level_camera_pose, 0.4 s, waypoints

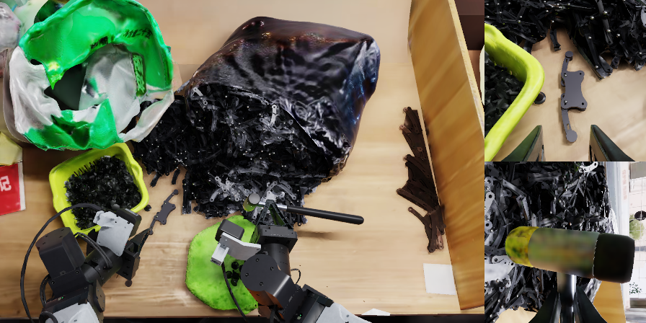R 61 748 263, -1 23 97, 18 -96 23, 11. L -197 827 244, 39 55 74, 89 -1 -46, 32. Camera 890, 1 90 43, 100 -1 0
R515687316499523597518404523011 L451707311539555574589499454032

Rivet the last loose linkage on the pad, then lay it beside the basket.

R515687316499524597518404523000 L453716312538558572589499454033
